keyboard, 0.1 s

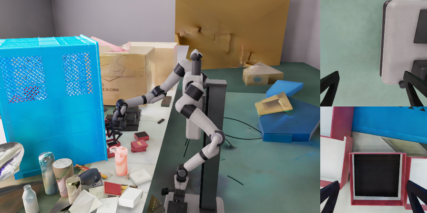R -332 822 1609, -26 95 -20, -57 2 82, 89. L 110 1117 1282, -7 100 1, 16 0 99, 89. Base. Camera 891, 0 34 94, 100 0 0

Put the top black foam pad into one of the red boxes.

R> d1 r19 k1 j2
